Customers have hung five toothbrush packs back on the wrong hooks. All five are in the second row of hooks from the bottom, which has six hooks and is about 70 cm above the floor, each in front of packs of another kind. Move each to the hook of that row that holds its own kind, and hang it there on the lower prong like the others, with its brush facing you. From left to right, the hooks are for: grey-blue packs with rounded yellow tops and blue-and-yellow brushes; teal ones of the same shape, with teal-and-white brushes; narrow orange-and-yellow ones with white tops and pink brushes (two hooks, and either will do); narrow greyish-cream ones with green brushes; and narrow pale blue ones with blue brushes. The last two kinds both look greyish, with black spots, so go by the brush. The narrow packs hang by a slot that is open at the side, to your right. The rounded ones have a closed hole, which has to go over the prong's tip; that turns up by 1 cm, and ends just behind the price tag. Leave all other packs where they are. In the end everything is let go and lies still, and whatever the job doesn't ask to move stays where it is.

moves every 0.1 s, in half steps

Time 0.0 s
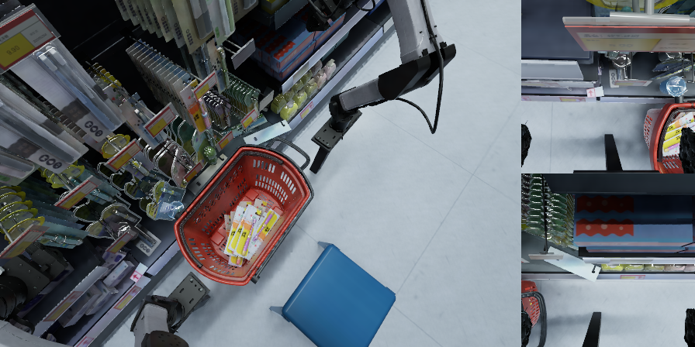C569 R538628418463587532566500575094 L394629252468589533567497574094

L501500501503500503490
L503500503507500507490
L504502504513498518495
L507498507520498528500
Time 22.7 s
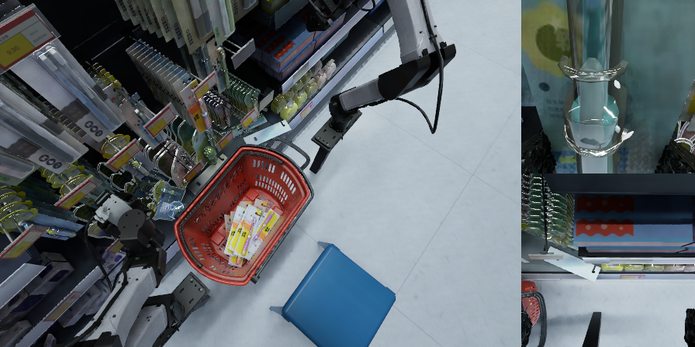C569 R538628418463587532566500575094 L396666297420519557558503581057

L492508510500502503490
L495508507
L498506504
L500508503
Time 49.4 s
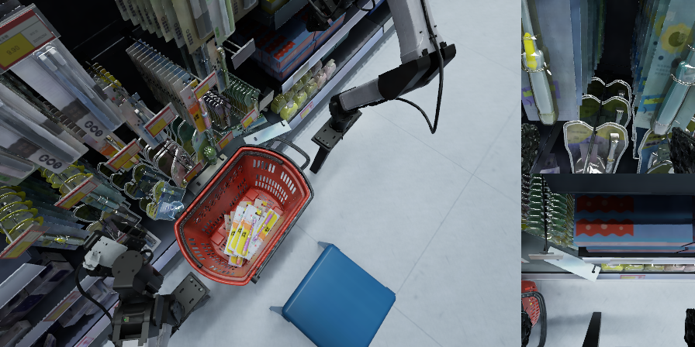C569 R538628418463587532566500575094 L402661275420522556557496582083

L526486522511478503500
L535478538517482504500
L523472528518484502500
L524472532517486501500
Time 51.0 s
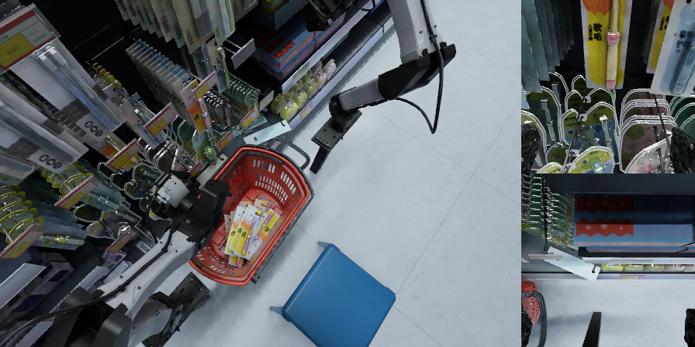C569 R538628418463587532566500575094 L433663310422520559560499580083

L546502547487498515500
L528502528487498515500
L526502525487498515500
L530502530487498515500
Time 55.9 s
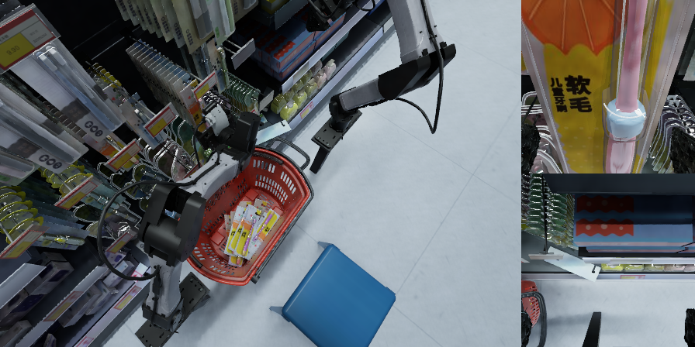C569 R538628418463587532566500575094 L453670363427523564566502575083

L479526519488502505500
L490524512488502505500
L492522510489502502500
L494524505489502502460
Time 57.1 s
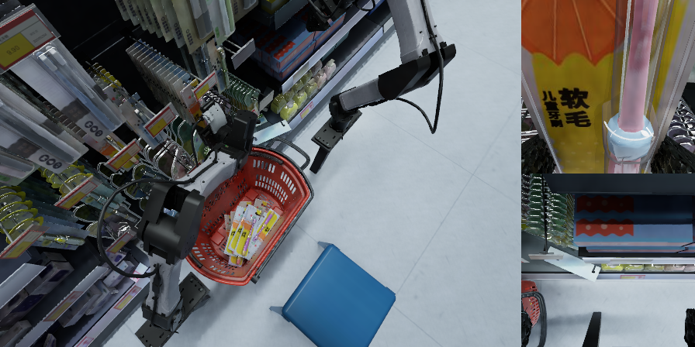C569 R538628418463587532566500575094 L452670364427523564567502574057

L510472458488492508490
L519466456491494508490
L519458456493494507490
L516454458495494507490
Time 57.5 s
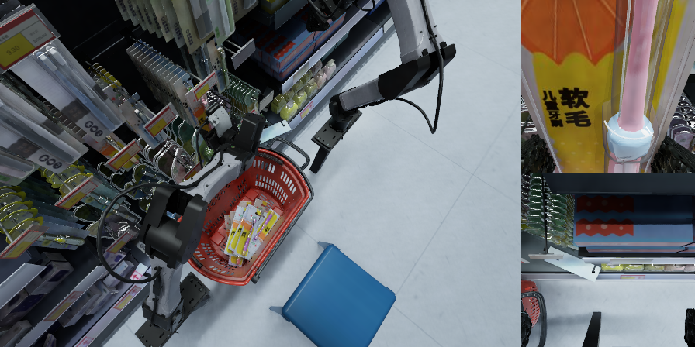C569 R538628418463587532566500575094 L457669360427524564566504575057

L515456460495494507490
L507460466497494508490
L506466471497496508490
L504470475497496508490
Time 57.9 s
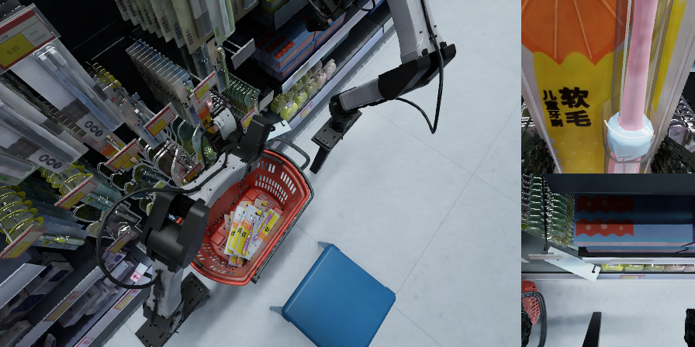C569 R538628418463587532566500575094 L460668357427524564566504575057

L500470479497496508490
L495470480495496507490
L490470483495494507490
L488468484495494507490
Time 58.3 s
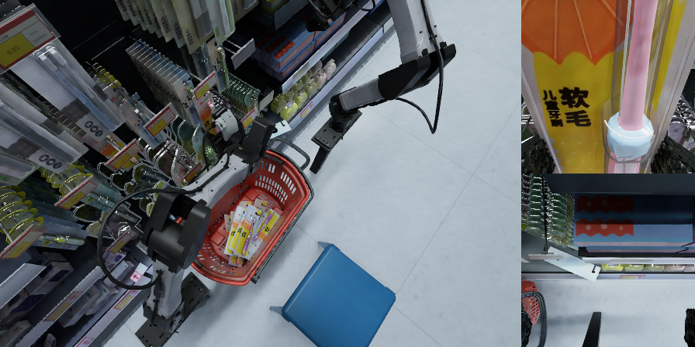C569 R538628418463587532566500575094 L461668356427524564567504574057

L489468485498496507490
L489476485495496507490
L489482488495496507490
L488488490494498505490
L488494490493498507490
L489494491493498507490
L492494491493498507490
L493494490493498507490
L493494490493500507490
L493494490494500505490
L493494490494498505490
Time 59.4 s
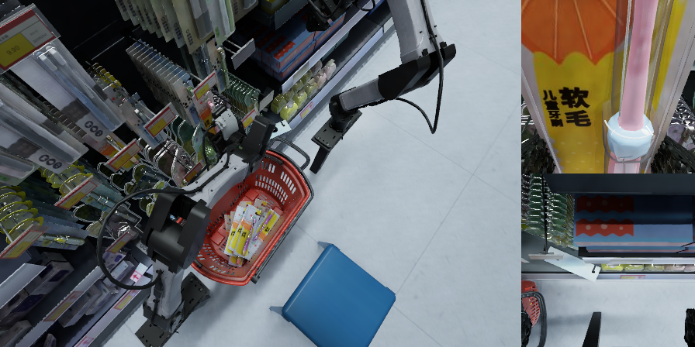C569 R538628418463587532566500575094 L461667357427524564567504574057

L492496488493498507490
L492496488491498505490
L492496488491498505490
L492496488491498505490
L492496488491500505490
L492496488490500507490
L492496488493500507490
L492496488493498507490
L494514481490498509490
L496530474488496511490
L499558466484496506490
L501582459479498500490
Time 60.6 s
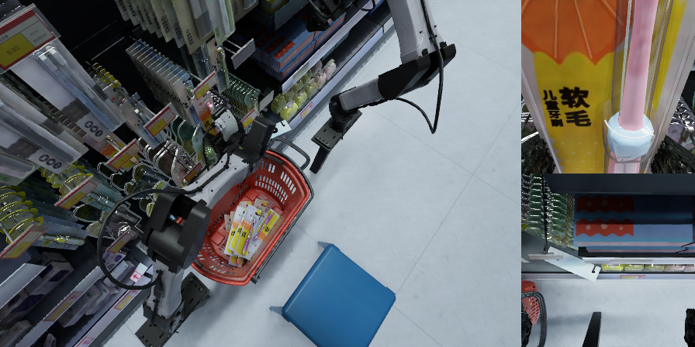C569 R538628418463587532566500575094 L461668356427525564566502575057

L496578439479500498490
L492568423480500493490
L470550411485500495490
L452512411493498493490
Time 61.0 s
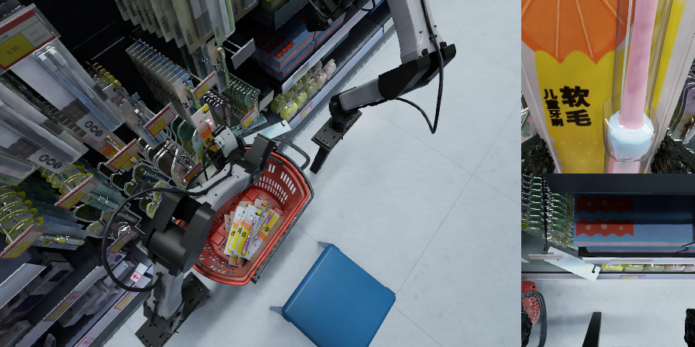C569 R538628418463587532566500575094 L460680345428532562567506574057

L446484425502498493490
L446476438506498495490
L441486441
L434496433497500503490
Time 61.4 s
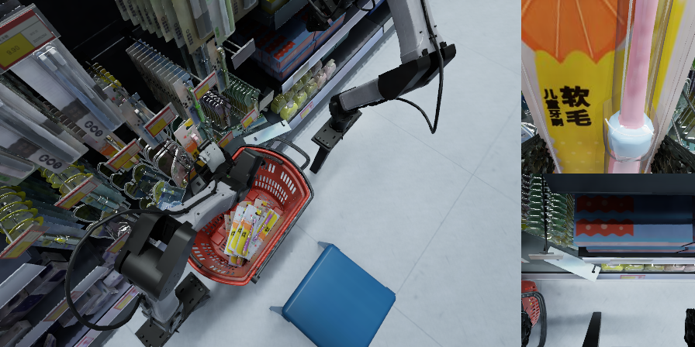C569 R538628418463587532566500575094 L452678334429532562566502575057

L451496452
L455496454
L453500451
L441508432494502503490
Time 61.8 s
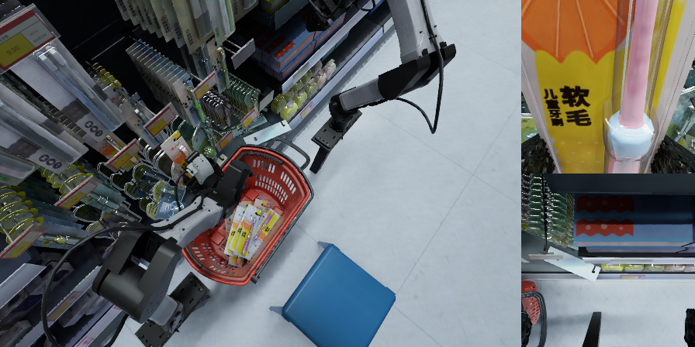C569 R538628418463587532566500575094 L446678327429532563567502575057

L435502432494504503490
L438496435496506501490
L442496436497508503490
L446496441494512505490
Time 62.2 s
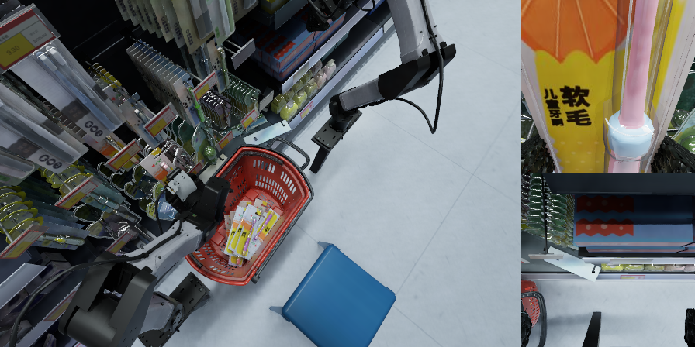C569 R538628418463587532566500575094 L434678314430533563568503574057

L453496448491516505490
L460494458491518505490
L476494476493514504490
L484498482491514505490
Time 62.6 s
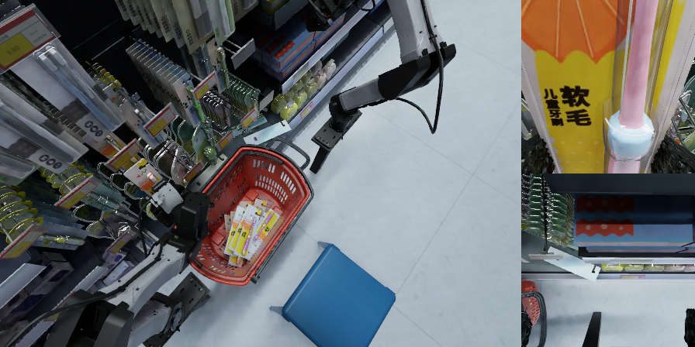C569 R538628418463587532566500575094 L428677307433533567572504570057

L487504482490514504490
L479498486491506511490
L476486497494498517490
L478482506495496518490
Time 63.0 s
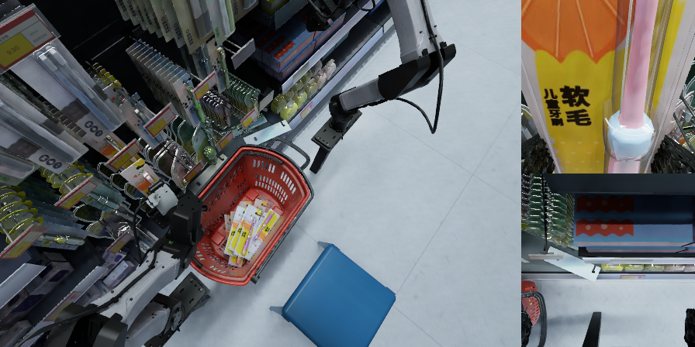C569 R538628418463587532566500575094 L425675307434531568573507568057

L477482505496492520490
L480488502496492517490
L484492501495492513490
L487496498497494508490
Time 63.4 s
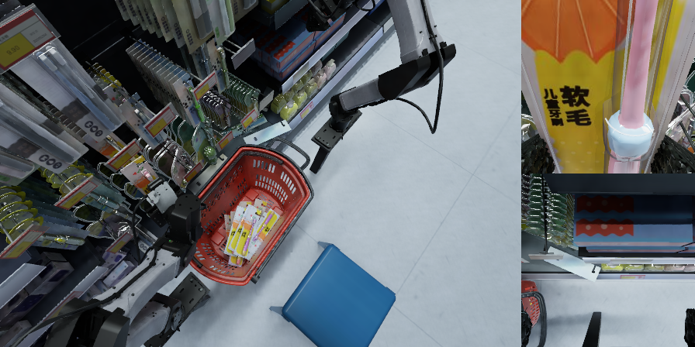C569 R538628418463587532566500575094 L424673307432528567572511569057

L489496497497494506490
L490498498497494506490
L490500498497494506490
L490500498497496506490
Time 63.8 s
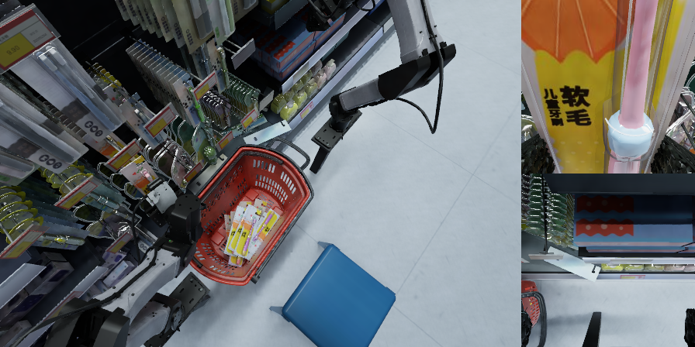C569 R538628418463587532566500575094 L424673307431527567572511569057

L492500500496496504490
L490500498496496504490
L490500498496496504490
L490500498496496504490
L493500498496496504490
L493500498496496504490
L493500498496496504490
L493500498496496504490
L493502498496496504490
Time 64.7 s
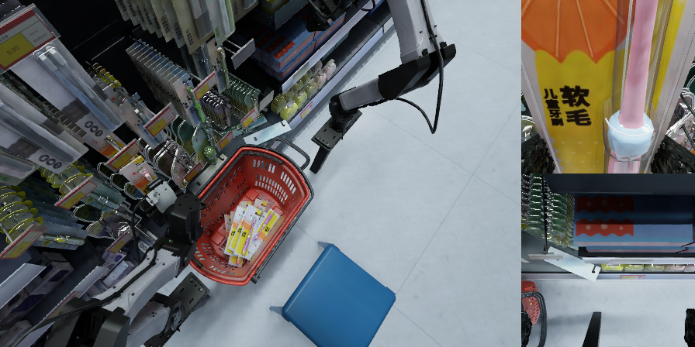C569 R538628418463587532566500575094 L424673307431527567571511569057

L493502498496496504490
L493502498496498504490
L493502498496498504490
L496502498496498504490
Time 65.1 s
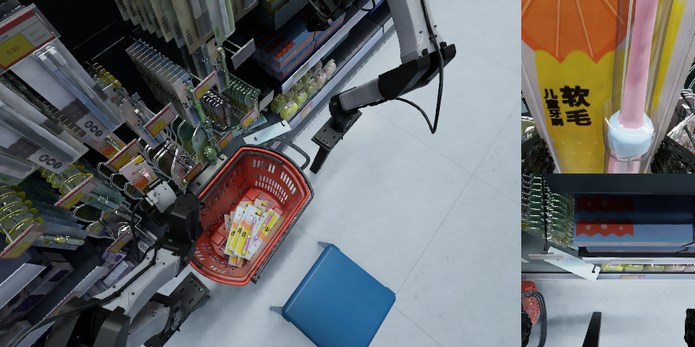C569 R538628418463587532566500575094 L423673307430527566571512570057

L496502498
L496504498
L491492505500496500490
L485482513503492500490
L486474518507492499490
L490466522510494499490
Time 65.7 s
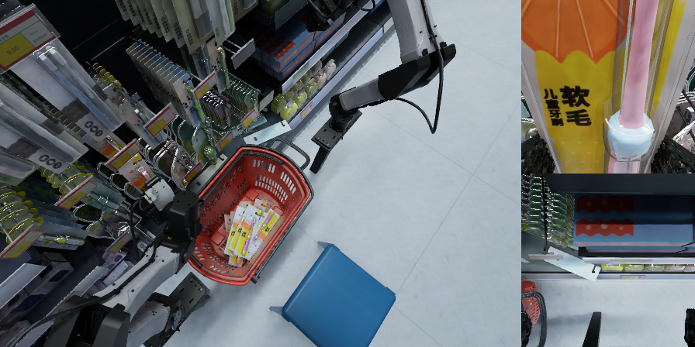C569 R538628418463587532566500575094 L422671308428526565569512572057

L496454528516496497490
L497454527514496498490
L496464520511496498490
L497472514509498498490
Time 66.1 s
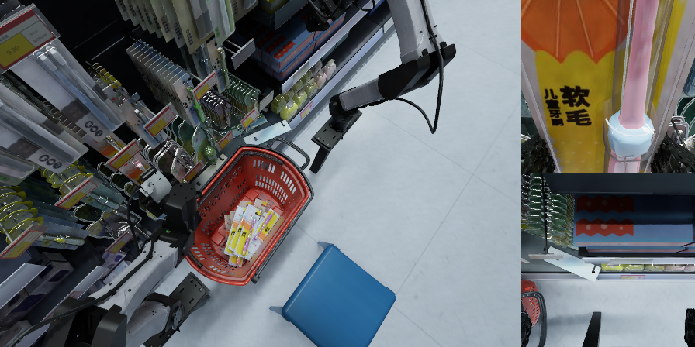C569 R538628418463587532566500575094 L422666312428523565568506573057

L491488508504496499490
L490494507
L490496507500496500490
L491500508
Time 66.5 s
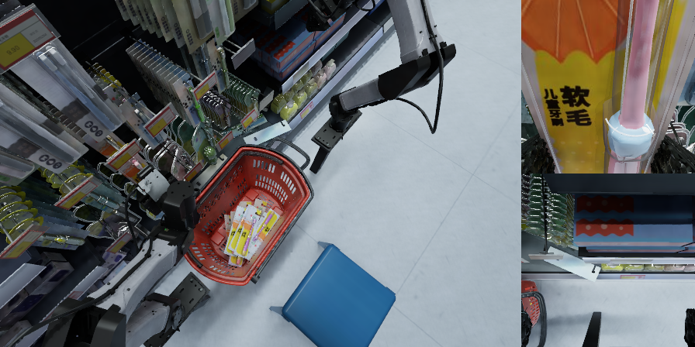C569 R538628418463587532566500575094 L421664313427522564567504574057

L490502507499496501490
L488504508
L493502507
L495498507
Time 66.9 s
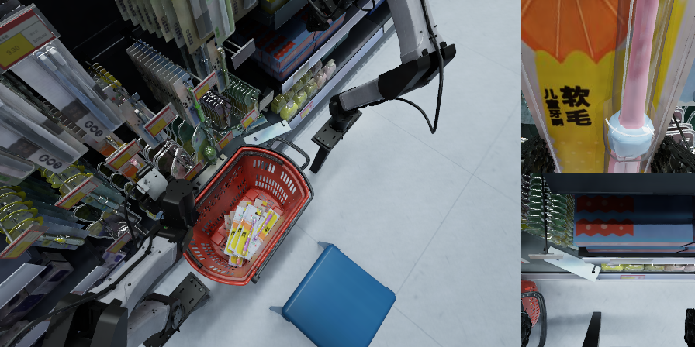C569 R538628418463587532566500575094 L419665313426523563565506575057

L498496507
L500496506
L501498507
L503498506501500499490
L503498506
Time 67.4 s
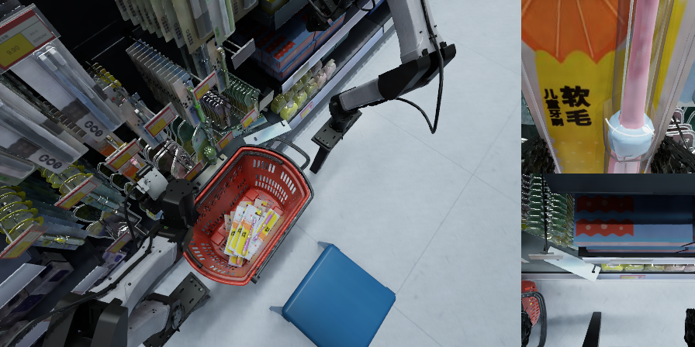C569 R538628418463587532566500575094 L419665314426523563565505575057

L503498506
L503500503
L503500503
L503502503
L503500503
L503500503
L503500503
L503500503
L503500503
hold
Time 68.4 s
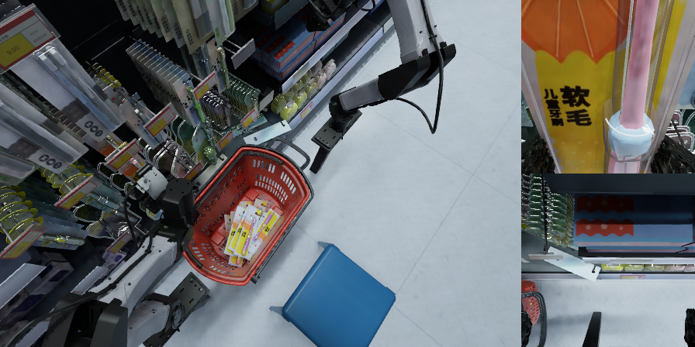C569 R538628418463587532566500575094 L419664314426523563565505576057

hold
L500504500
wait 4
L499510499497502500490
L497516497
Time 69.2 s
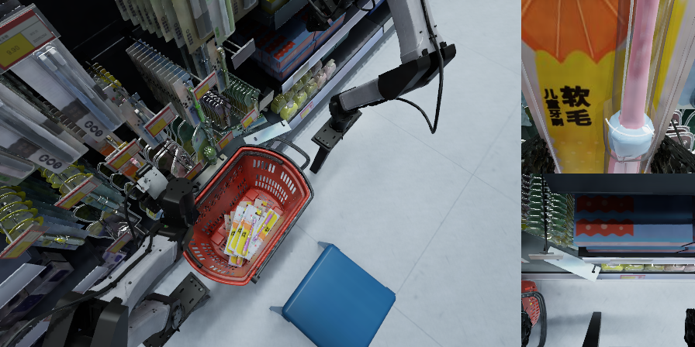C569 R538628418463587532566500575094 L419665314426523563565505576057

L500524506497506500490
L501528513499510499490
L496526517499510499490
L492524518500512500490
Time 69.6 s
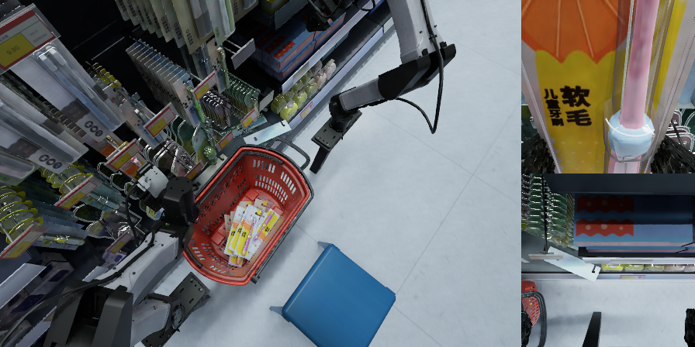C569 R538628418463587532566500575094 L418667316426523563565503576057

L492516521500512500490
L493510520500512500490
L496504520501512501490
L498504515499512501490
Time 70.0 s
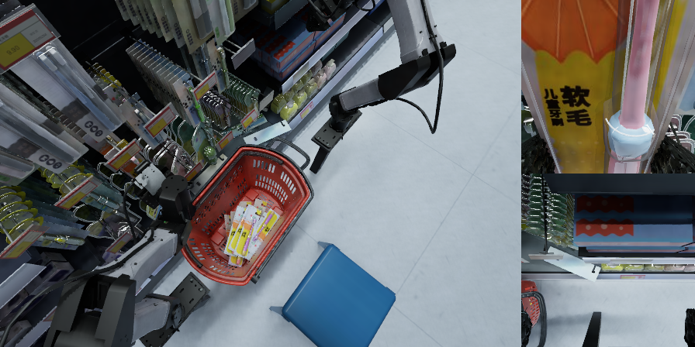C569 R538628418463587532566500575094 L416668318426522564566502575057

L498502515499510501490
L496502517499510501490
L498502515499508501490
L502502514499508501490
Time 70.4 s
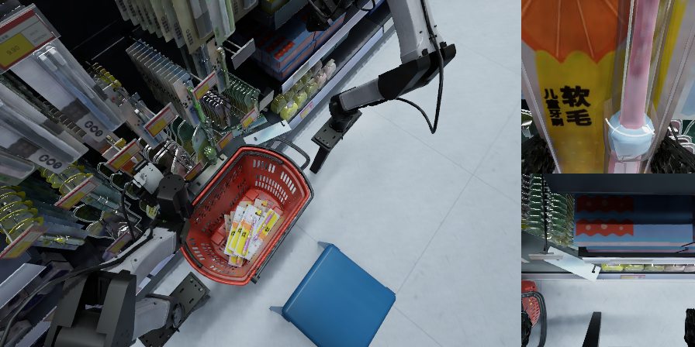C569 R538628418463587532566500575094 L415668319426521564566502575057

L505502512499508501490
L504502510499510501490
L504502510499510501490
L503500506499506501490
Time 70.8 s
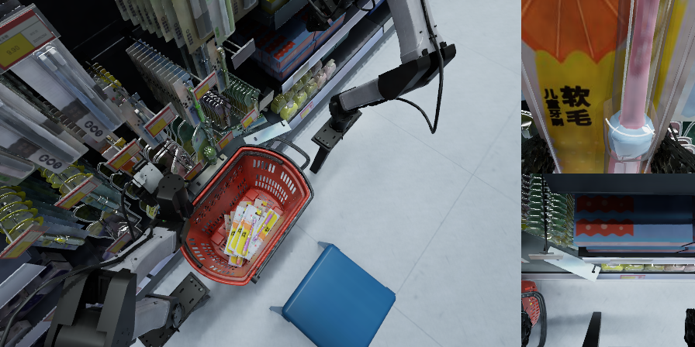C569 R538628418463587532566500575094 L415668320426521564566502575057

L503498500500502503490
hold
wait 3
R497500497501498501491 L501502504499506501528
R493500493503498503491 L504504507497508500528
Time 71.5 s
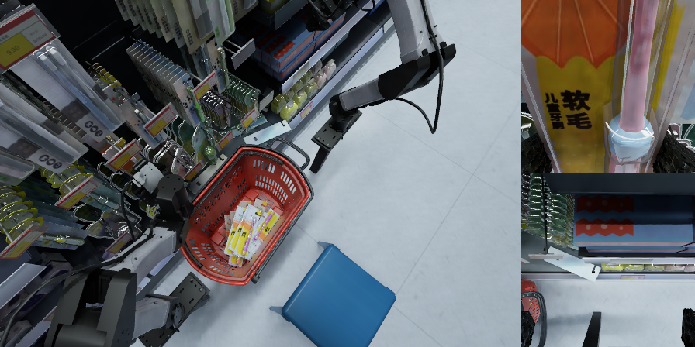C569 R538628418463587532566500575089 L415667320426520564566502575071

R483502481505494509494 L507506507497508500524
R473504470509490513500 L507508507497508497500
R460500456515486522500 L508508485496502498500
R451494450520486528500 L509508465496496498500
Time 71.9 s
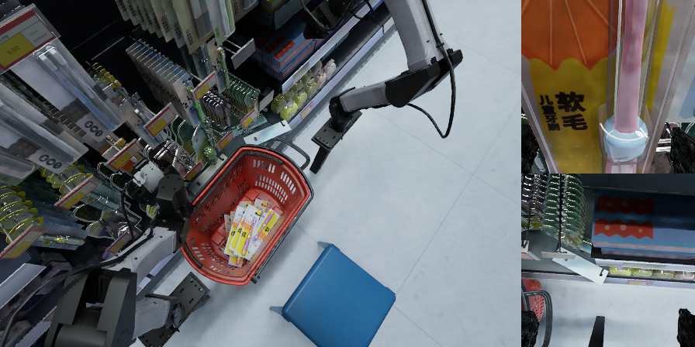C569 R535630413458585531560501580086 L415667320427520565567503574083

R443492446521486532500 L521512446493494498500
R440492449524488535500 L530516432490494501500
R438490459522496536500 L531516421487494498500
R439484466521504535500 L527518413485496498500
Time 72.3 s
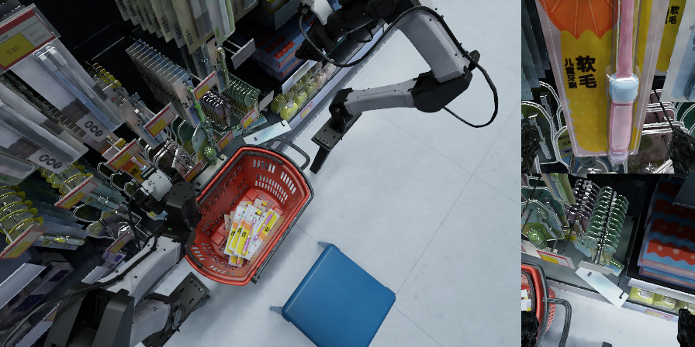C569 R526632397439575527541501591086 L422667313427521565567503574083

R436480474518516535500 L507512404481498491500
R434478478517524536500 L489512399475502485500
R456476502513530532500 L481520420475500487500
R455474503510534532500 L478524425474500489500
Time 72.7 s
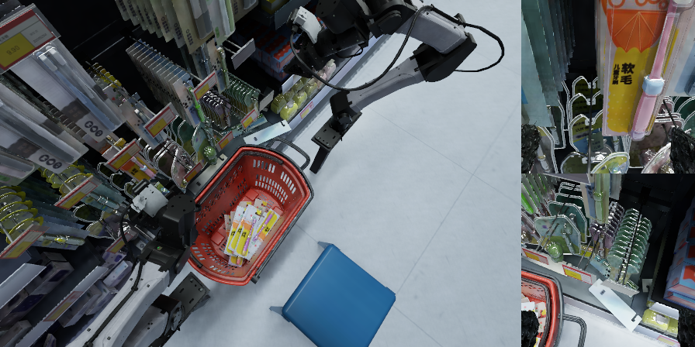C569 R518632387432568526535499594086 L423661303429525566568498573083

R446478495510534532500 L475526428471500489500
R439486472510522529500 L472510428475500487500
R434490469510524529500 L472498431479500486500
R435484470511524533500 L476496435479500486500
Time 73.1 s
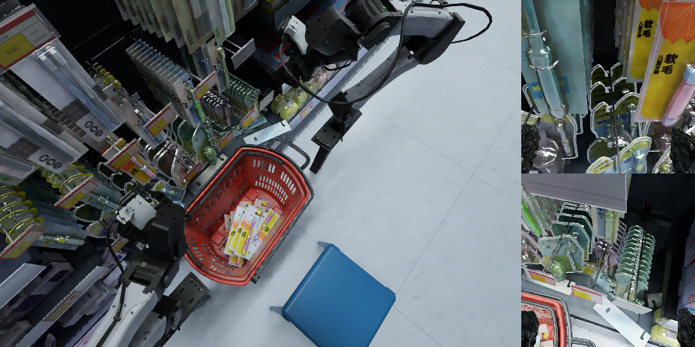C569 R509632381428560534540498591086 L418660294430534563568501574083

R432482461511522536500 L478498437479500486500
R431482457510522534500 L483500445485500489500
R430482456510522534500 L487502455489500491500
R431480454510520534500 L490502466490502492500
